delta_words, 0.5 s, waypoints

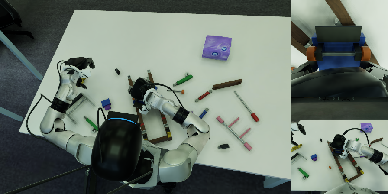R -117 836 444, 9 96 26, -93 -1 36, 75, tips -33 42 130, -35 128 124, -56 44 53. L -346 759 502, 29 96 -6, 22 -1 98, 88, tips 33 32 121, 36 136 123, 53 40 49. Camera 902, -12 88 45, 99 14 0

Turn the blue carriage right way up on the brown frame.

R down 6 near 1 tipaway 0 close 44t500500500i500500500 L right 0 tipaway 0 open 5t500501500i500499500
